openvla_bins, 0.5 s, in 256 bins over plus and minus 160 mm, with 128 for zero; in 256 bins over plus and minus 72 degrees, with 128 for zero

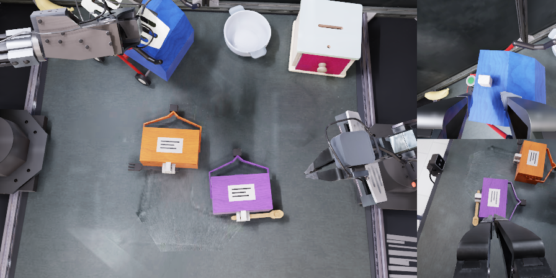R 181 61 684, -71 34 62, -22 -94 26, 0. L -147 -251 761, -1 -49 87, 87 43 25, 33. Camera 939, 1 -26 -97

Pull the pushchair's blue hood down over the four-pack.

128 128 128 128 128 128 0 128 129 128 128 128 128 137
